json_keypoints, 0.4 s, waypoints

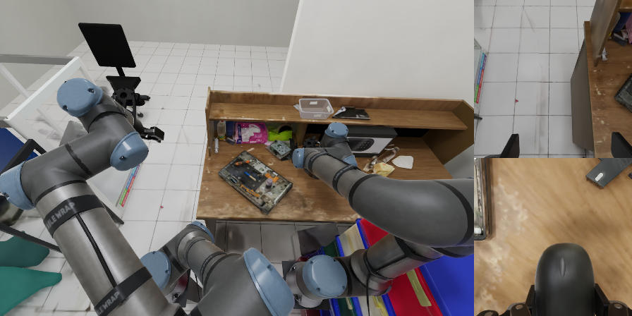R 483 -387 92, 6 -5 -100, 76 -65 8, 55. L 372 328 411, 47 -1 -88, 1 -100 1, 88. Camera -102 27 920, 62 -2 -78, 1 -100 3
{"right": {"points": [474.9, -380.6, 211.5, 454.3, -362.7, 88.8, 510.9, -411.0, 95.0]}, "left": {"points": [316.1, 329.0, 517.2, 372.5, 274.5, 411.7, 371.8, 382.1, 410.5]}}

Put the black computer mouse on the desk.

{"right": {"points": [460.0, -393.4, 136.5, 454.4, -388.3, 15.4, 480.3, -411.4, 18.3]}}
